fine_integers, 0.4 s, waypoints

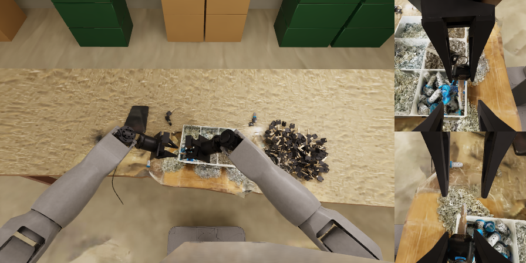R 447 98 111, 0 76 -64, 100 -1 -1, 25. L 452 151 129, -6 -82 -57, -100 7 0, 35. Base. Head 0 63. Camera 158 58 884, 45 0 -89, 0 -100 0
44717,9809,11064,-17129,-16903,-7847,2526,45171,15131,12855,15765,-16895,8219,3538,0,0,0,0,11045

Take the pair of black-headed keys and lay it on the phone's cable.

44713,9810,11065,-17134,-16893,-7841,0,45072,13372,12102,15434,-17027,8093,3648,0,0,-5,0,11047
